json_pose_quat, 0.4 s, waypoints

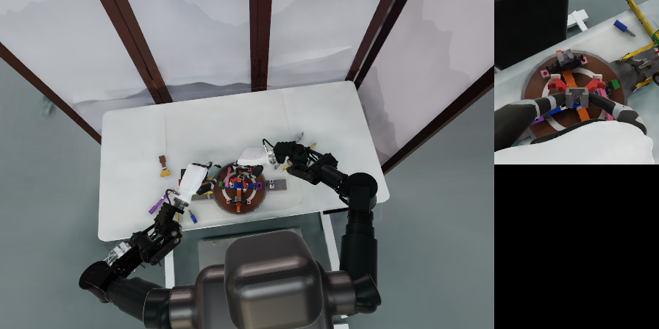R 413 24 157, -47 34 -81, 46 88 10, 22, tips -30 132 183, -35 170 191, -34 130 137, -57 133 135, -75 133 133. L 403 102 245, 19 -87 -45, 74 -17 64, 29, tips 48 128 182, 54 172 190, 48 129 136, 70 130 131, 89 132 128. Camera 40 19 1244, 36 -2 -93, -8 -100 -2
{"right": {"position": [0.413, 0.024, 0.157], "rotation": [0.281, -0.213, -0.928, -0.121], "gripper": 0.022, "thumb": [-0.030, 0.132, 0.183], "index": [-0.035, 0.170, 0.191], "middle": [-0.034, 0.130, 0.137], "ring": [-0.057, 0.133, 0.135], "little": [-0.075, 0.133, 0.133]}, "left": {"position": [0.403, 0.102, 0.245], "rotation": [0.503, 0.753, 0.400, -0.142], "gripper": 0.029, "thumb": [0.048, 0.128, 0.182], "index": [0.054, 0.172, 0.190], "middle": [0.048, 0.129, 0.136], "ring": [0.070, 0.130, 0.131], "little": [0.089, 0.132, 0.128]}}

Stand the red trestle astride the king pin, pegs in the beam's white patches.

{"right": {"position": [0.412, 0.035, 0.148], "rotation": [0.163, -0.146, -0.973, -0.074], "gripper": 0.000, "thumb": [-0.030, 0.131, 0.183]}, "left": {"position": [0.402, 0.102, 0.245], "gripper": 0.033, "ring": [0.069, 0.130, 0.131]}}
